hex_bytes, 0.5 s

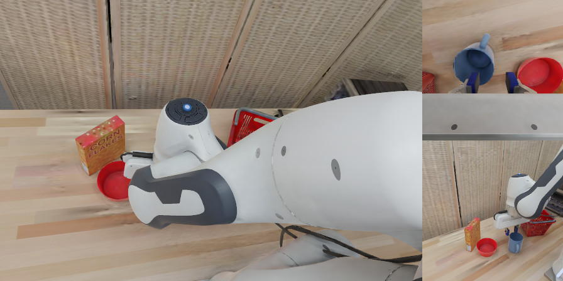R 48 660 301, 1 100 0, -100 1 0, 41. Camera 806, 20 81 55, 97 -24 0

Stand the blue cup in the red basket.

81E80C8A5800800800807
